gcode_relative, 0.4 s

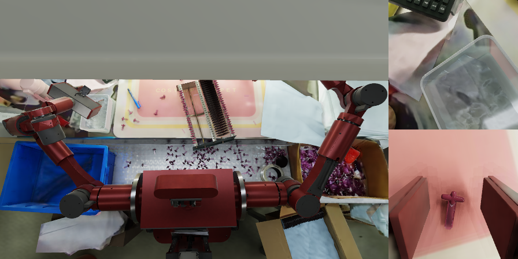R 614 -294 172, 11 32 -94, 95 -30 0, 36. L 448 413 279, 58 -2 -81, -50 -80 -34, 92. Base. Camera 65 -20 1036, 28 -1 -96, -2 -100 0

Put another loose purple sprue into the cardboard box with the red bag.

T1 G91 G1 X0.1 Y2.1 Z-7.8 A0.0 B0.0 C0.0 S0.0
T2 G91 G1 X0.0 Y0.0 Z0.0 A0.0 B0.0 C0.0 S91.8
